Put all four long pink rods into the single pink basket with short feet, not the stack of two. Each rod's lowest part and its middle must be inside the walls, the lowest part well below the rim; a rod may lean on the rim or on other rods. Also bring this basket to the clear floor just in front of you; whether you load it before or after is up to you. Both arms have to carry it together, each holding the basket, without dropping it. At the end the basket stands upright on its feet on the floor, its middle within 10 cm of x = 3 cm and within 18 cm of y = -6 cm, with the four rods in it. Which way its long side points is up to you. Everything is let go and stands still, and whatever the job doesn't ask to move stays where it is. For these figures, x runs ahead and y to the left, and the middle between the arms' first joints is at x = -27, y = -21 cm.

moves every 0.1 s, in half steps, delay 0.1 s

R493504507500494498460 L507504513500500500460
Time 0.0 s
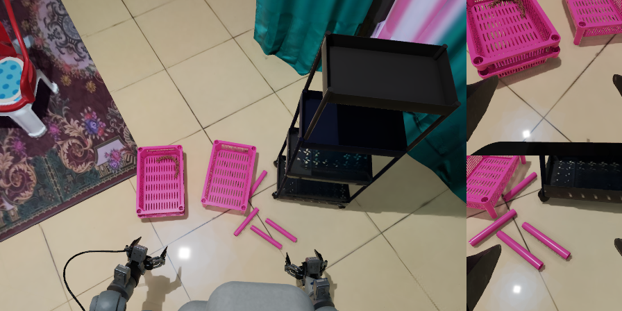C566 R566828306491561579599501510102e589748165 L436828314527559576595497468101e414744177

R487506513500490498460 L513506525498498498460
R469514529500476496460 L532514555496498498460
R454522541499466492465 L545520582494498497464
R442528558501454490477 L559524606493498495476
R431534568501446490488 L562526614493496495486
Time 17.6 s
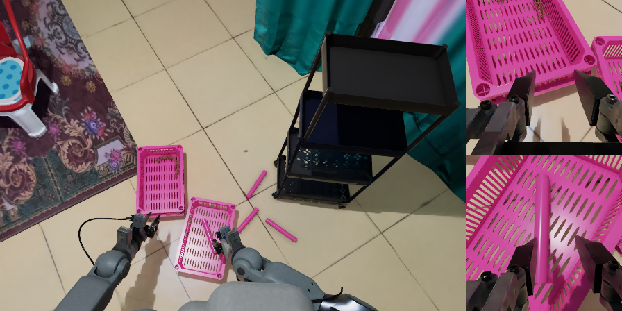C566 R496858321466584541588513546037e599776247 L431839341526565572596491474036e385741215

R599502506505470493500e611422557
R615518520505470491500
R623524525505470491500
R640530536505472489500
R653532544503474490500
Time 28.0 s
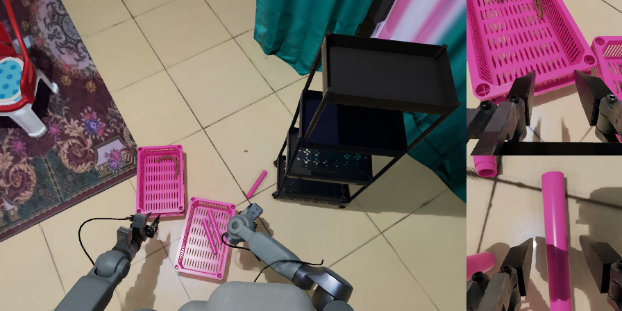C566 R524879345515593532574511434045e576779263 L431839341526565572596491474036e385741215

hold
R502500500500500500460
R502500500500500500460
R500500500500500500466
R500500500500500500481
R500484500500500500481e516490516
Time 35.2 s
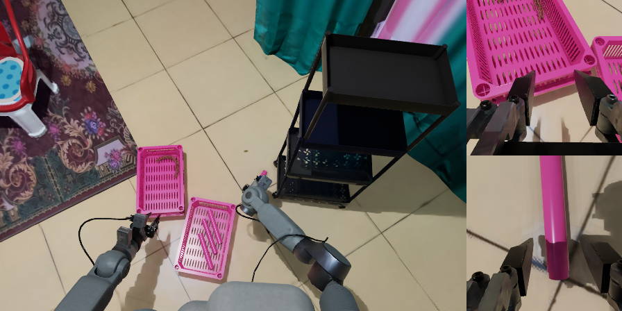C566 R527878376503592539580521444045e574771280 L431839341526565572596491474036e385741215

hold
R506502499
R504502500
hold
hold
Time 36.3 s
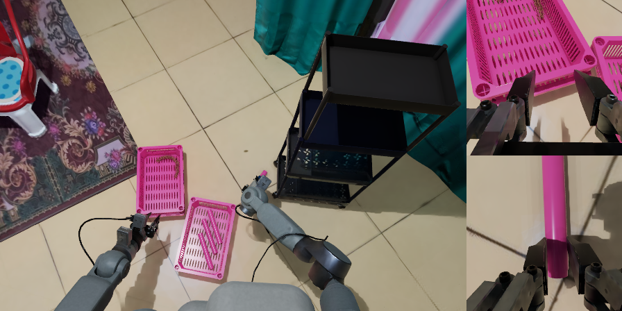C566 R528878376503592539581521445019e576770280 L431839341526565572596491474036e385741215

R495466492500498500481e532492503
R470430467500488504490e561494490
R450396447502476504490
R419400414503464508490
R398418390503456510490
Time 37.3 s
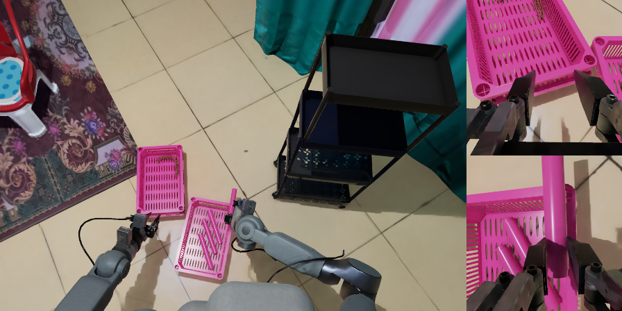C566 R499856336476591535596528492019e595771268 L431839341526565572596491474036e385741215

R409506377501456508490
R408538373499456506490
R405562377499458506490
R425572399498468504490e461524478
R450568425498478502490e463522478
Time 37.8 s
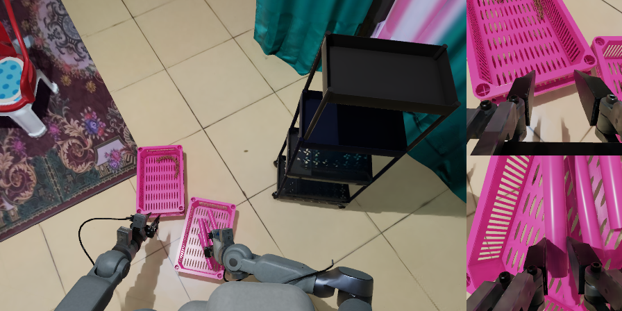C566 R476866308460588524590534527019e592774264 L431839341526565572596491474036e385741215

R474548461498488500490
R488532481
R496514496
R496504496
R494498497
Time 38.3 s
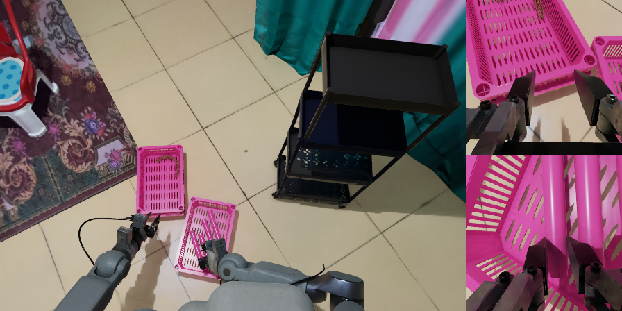C566 R474873303459589521589534531019e587777262 L431839341526565572596491474036e385741215

R496498496
hold
hold
hold
R498500500500500502519
R498498500500500502519
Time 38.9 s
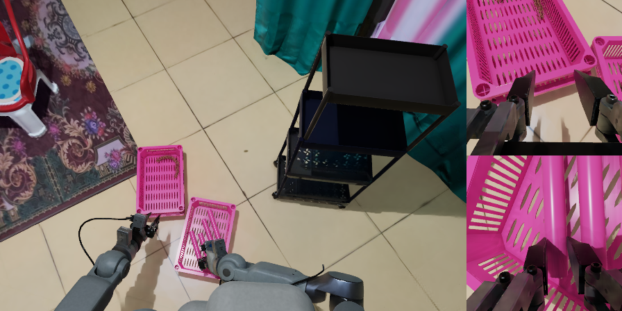C566 R473873303458588521589534531020e588777262 L431839341526565572596491474036e385741215

R506482497500500500516
R514464497500500498506
R532406499
R548358501
R537366508
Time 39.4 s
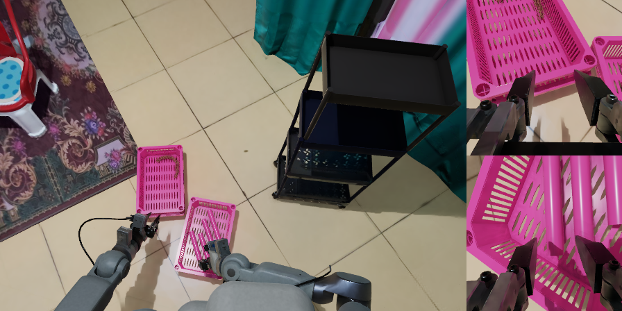C566 R480858302460590520589533530038e594775262 L431839341526565572596491474036e385741215

R519400504503500506500
R510450501
R505482506
R500496504
R502498504
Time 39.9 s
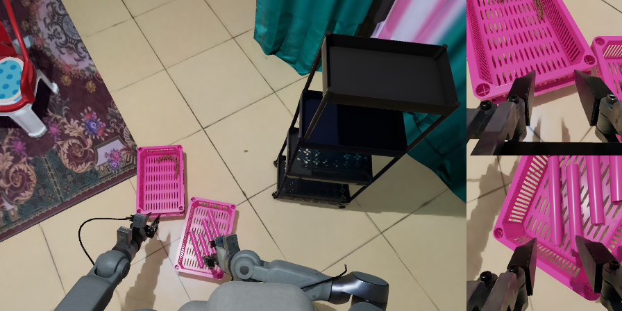C566 R483845302458588521589535531038e602771261 L431839341526565572596491474036e385741215

R502498504
R502498504
R502498504
hold
hold
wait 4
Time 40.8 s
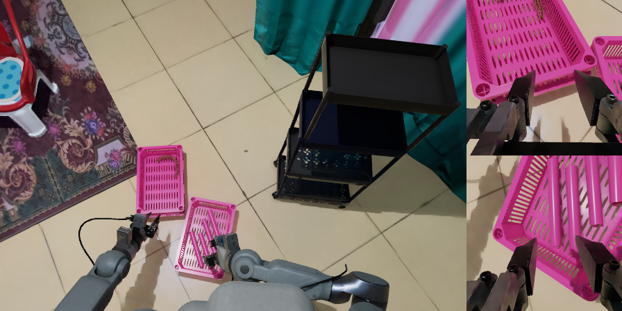C566 R483845302458588521589535531038e602771261 L431839341526565572596491474036e385741215

hold
hold
hold
hold
hold
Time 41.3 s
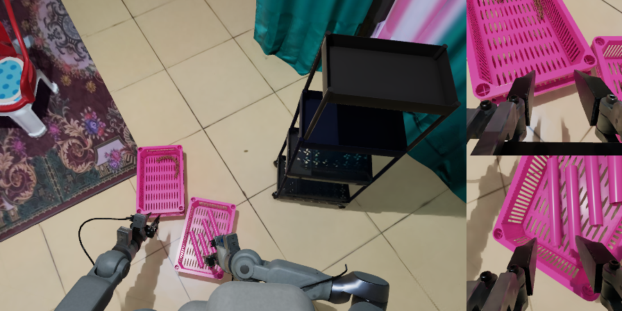C566 R483845302458588521589535531038e602771261 L431839341526565572596491474036e385741215

hold
hold
hold
hold
hold
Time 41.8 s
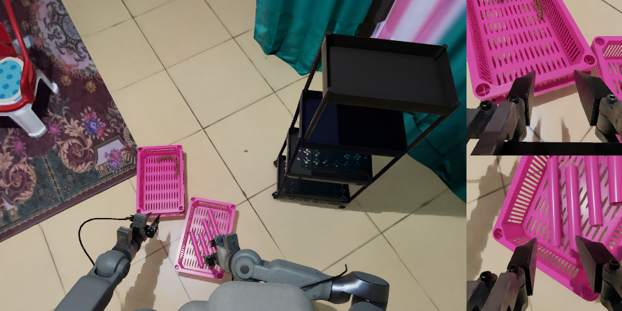C566 R483845302458588521589535531038e602771261 L431839341526565572596491474036e385741215

done
